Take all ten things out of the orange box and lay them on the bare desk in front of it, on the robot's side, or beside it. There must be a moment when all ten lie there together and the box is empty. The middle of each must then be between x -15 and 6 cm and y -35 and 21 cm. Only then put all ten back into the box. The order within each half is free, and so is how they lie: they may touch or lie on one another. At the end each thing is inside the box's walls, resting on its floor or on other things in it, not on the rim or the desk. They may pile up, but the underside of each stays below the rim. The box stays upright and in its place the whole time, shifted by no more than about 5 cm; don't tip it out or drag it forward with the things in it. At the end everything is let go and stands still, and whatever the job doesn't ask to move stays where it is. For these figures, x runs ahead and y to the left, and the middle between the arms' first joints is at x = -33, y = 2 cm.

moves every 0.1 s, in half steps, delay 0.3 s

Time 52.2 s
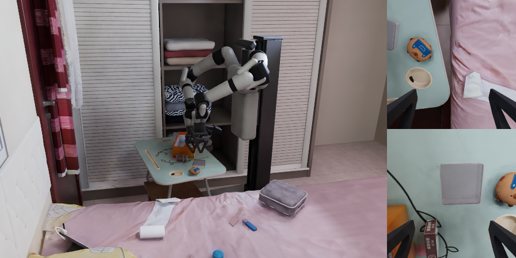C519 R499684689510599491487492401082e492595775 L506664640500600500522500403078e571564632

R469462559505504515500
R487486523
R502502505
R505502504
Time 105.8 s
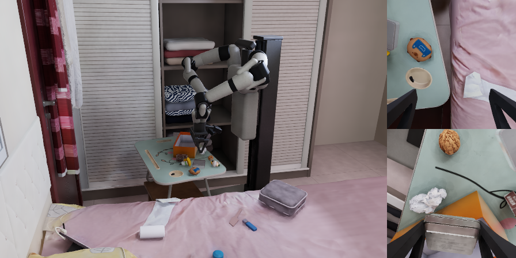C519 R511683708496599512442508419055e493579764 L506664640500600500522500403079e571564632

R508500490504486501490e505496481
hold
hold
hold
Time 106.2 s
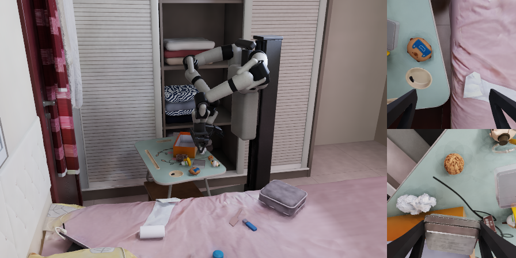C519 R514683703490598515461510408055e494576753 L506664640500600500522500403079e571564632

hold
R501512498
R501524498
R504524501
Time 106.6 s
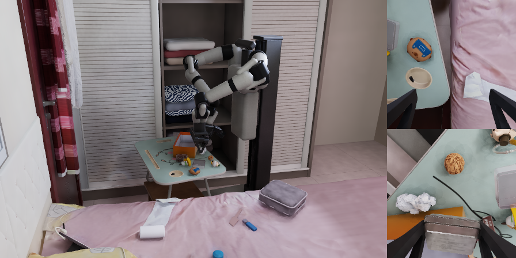C519 R514683703490598515462510408055e494577753 L506664640500600500522500403079e571564632

R508524501
R504526495
R505532498
R509534499
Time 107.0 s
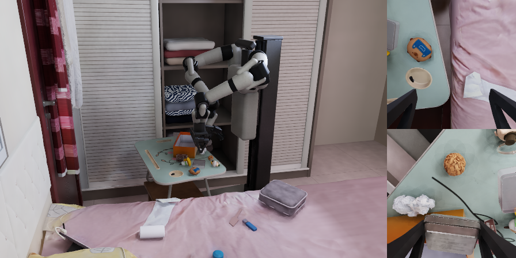C519 R513687704489598516462511408055e494579752 L506664640500600500522500403079e571564632

R507528498
R505528498
R506530496
R508532497
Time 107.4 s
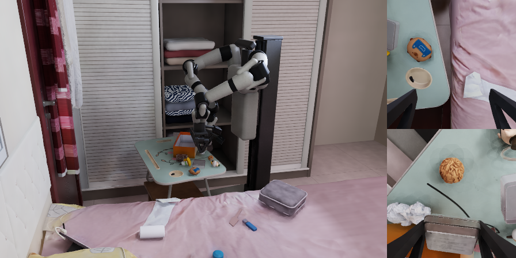C519 R513693704489598516462511408055e494584750 L506664640500600500522500403079e571564632

R510528497
R508528497
R505532498
R507530498
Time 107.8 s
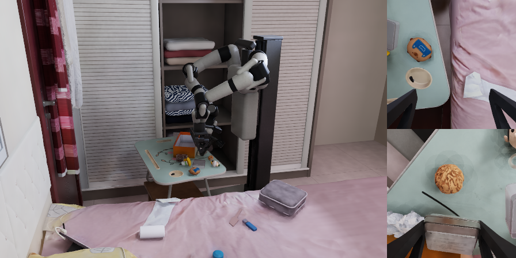C519 R513698704489598516462511408055e494588750 L506664640500600500522500403079e571564632

R507520498
R508512497
R506508496498500499514
R505504498498500499513
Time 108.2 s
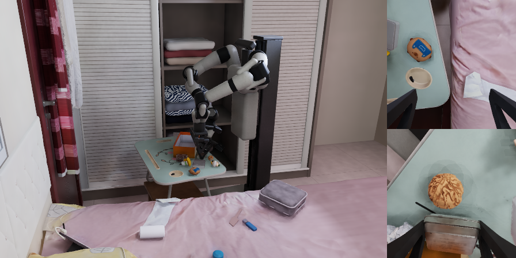C519 R513703704489598516462511408055e494592749 L506664640500600500522500403079e571564632

R505486498498500499512
R503470499
R500438504
R491418514
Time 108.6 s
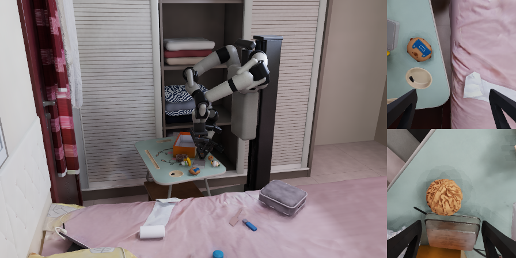C519 R514704703489598516462511408067e494591749 L506664640500600500522500403079e571564632

R478418547499496502500e497418563
R468428580497492501500
R462436599498490499500
R460436594496490500500
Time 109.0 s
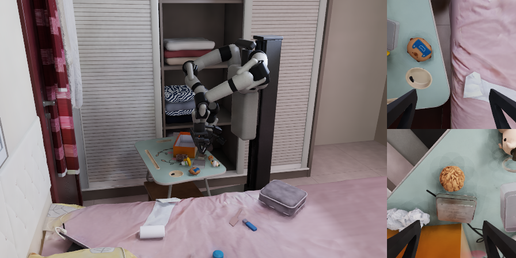C519 R514689705489599513465508407067e495580755 L506664640500600500522500403079e571564632

R459432585490490503500
R460434588491492501500
R474458552495498502500
R485482511
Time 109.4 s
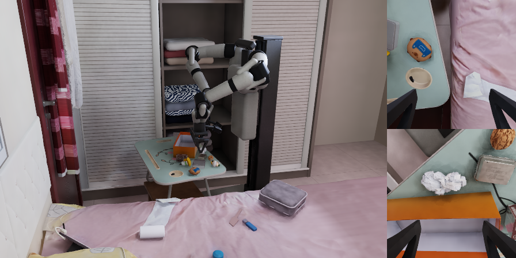C519 R509678723490599511473508404067e498563771 L506664640500600500522500403079e571564632

R504496491
R503498493
R502500494
R504500495
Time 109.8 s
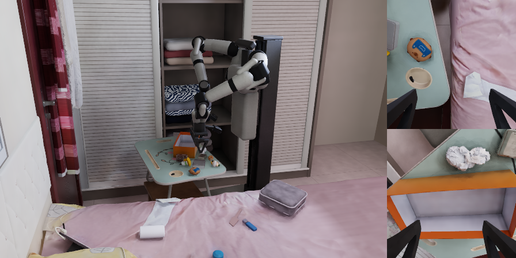C519 R504672733489599509475506403067e507553783 L506664640500600500522500403079e571564632

R501500496
R501500496
hold
hold
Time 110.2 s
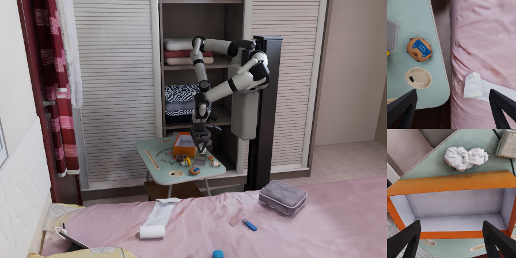C519 R504672732489599508475505403067e507553783 L506664640500600500522500403079e571564632

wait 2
R494502500497498501500e502502507
R474504501491496501500e505506526
R451508511485496501500e511514549
R423512533481498506500e521520570
R416520564483496506500e531524582
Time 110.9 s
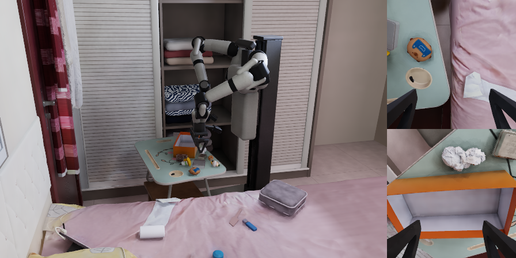C519 R504672731489599504479502402067e508554786 L506664640500600500522500403079e571564632

R425528602490496505500e539526588
R441534640499496502500e551524586
R467540665505496498500e558520578
R494540680511498493500e560514568
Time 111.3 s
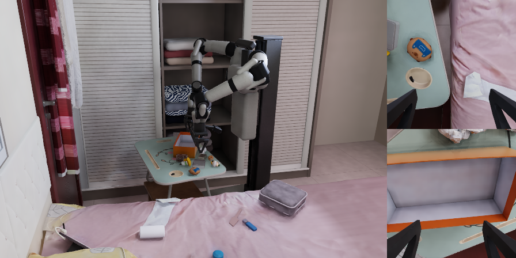C519 R487675740484598491485489402067e513558799 L506664640500600500522500403079e571564632

R518536674514500490500e557510554
R528526641514500490500e548504537
R524514590509500493500e530502522
R511504538e514500509
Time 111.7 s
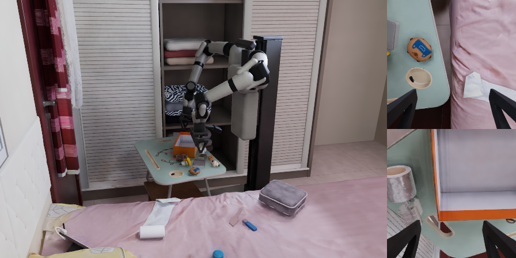C519 R483682769486599495489494401067e521561811 L506664640500600500522500403079e571564632

R502500511
hold
R500500504
R500500504
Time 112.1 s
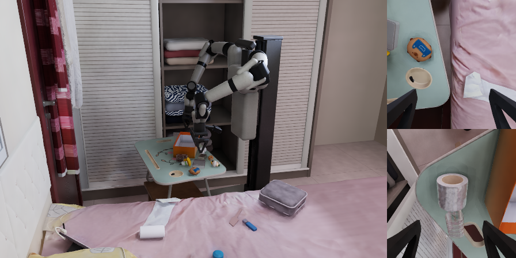C519 R486684784489599500489499401067e527561815 L506664640500600500522500403079e571564632

R502500505
R502500505
hold
hold
hold
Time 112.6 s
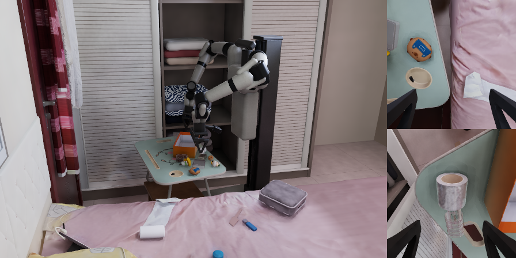C519 R486684784489599500489499401067e527561815 L506664640500600500522500403079e571564632

R504512501
R504524501
R502520501
R501522496
R497526497e489522507
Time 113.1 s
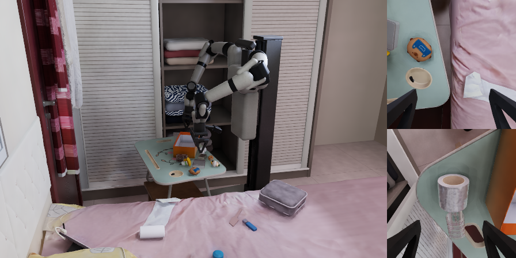C519 R487686785490599501489499401067e527562815 L506664640500600500522500403079e571564632

R501532498e487526506
R509530504
R515532506
R501530503
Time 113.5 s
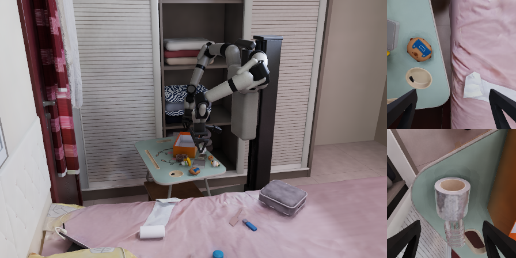C519 R485691784488599500490498401067e523566815 L506664640500600500522500403079e571564632

R498530495
R500530496
R498530495
R496524494
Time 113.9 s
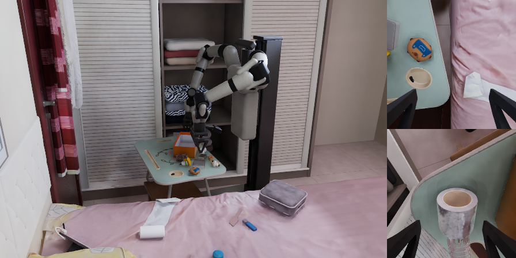C519 R488696786490599501489500401067e520569815 L506664640500600500522500403079e571564632

R498516495
R495510496
R495506496499500502460
R495502496499500502460
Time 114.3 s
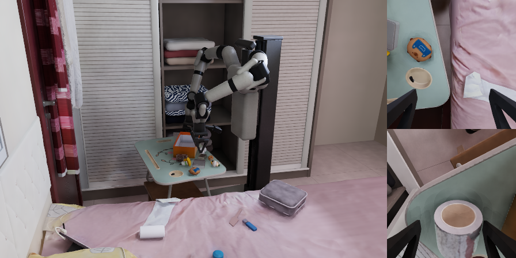C519 R488702785490600501489500401067e517573814 L506664640500600500522500403079e571564632

R495500496499500502460
R495500496499500502460
R495500496499500502460
R495500496499500502460
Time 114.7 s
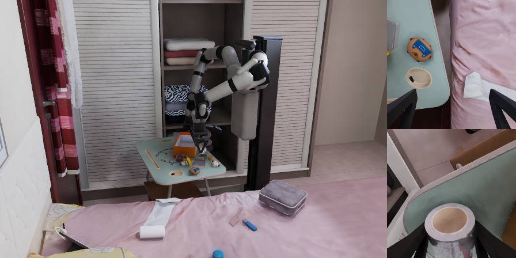C519 R488702785490600501489500401047e517573813 L506664640500600500522500403079e571564632

R495486496
R495472496
R497446497
R499426504
R496416488
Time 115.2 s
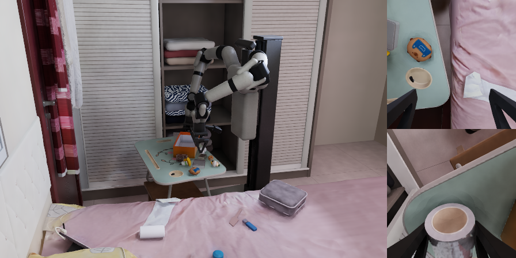C519 R488701785490599500489499401047e518572814 L506664640500600500522500403079e571564632

R494412466501504503490
R492424435
R490434424
R489438417500502500490
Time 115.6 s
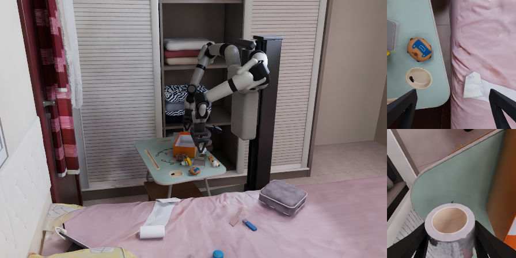C519 R487687782489599501490500401047e525565816 L506664640500600500522500403079e571564632

R493440412
R495464447
R498488482
R503500503
